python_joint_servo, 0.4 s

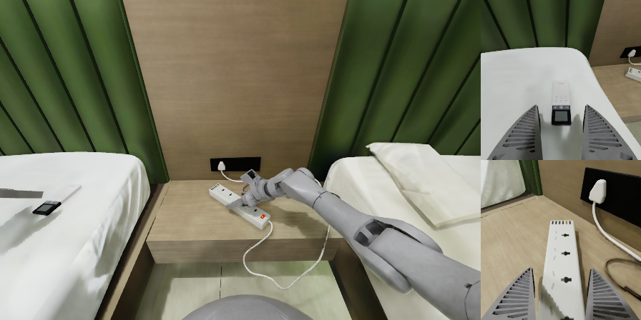R joints -11 -14 -42 -64 16 -40 27, 687 38 40, 47 53 -71, 75 -66 0, 99. L joints 78 63 -59 -96 -23 63 -59, 455 643 304, 70 -8 -71, -11 -99 0, 84. Base. Camera 38 24 690, 84 -1 -55, -1 -100 0
right.servo_j([-0.191, -0.251, -0.736, -1.116, 0.277, -0.700, 0.468])
right.gripper.move(0.099)
left.servo_j([1.362, 1.093, -1.024, -1.671, -0.398, 1.094, -1.032])
left.gripper.move(0.084)
base.move(0.000, 0.000, 0.000)

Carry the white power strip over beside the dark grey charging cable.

right.servo_j([-0.234, -0.364, -0.672, -1.425, 0.319, -0.914, 0.473])
right.gripper.move(0.100)
left.gripper.move(0.085)
base.move(0.000, 0.000, -0.001)
